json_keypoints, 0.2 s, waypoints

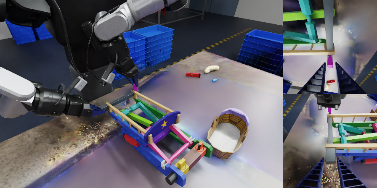R 227 -119 89, 6 85 -52, 99 2 14, 33. L 217 60 126, 13 28 -95, -99 -2 -14, 24. Camera 720 -321 550, -61 51 -60, 64 77 0
{"right": {"points": [220.0, -221.4, 151.5, 201.0, -119.5, 85.7, 253.1, -118.4, 93.3]}, "left": {"points": [201.0, 26.0, 240.4, 195.0, 59.7, 123.3, 238.9, 60.6, 129.7]}}

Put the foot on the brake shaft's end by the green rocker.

{"right": {"points": [219.7, -220.5, 152.3, 199.2, -118.2, 87.0, 253.4, -117.0, 94.8]}, "left": {"points": [201.0, 26.1, 240.4, 193.7, 59.7, 123.1, 240.2, 60.6, 129.8]}}
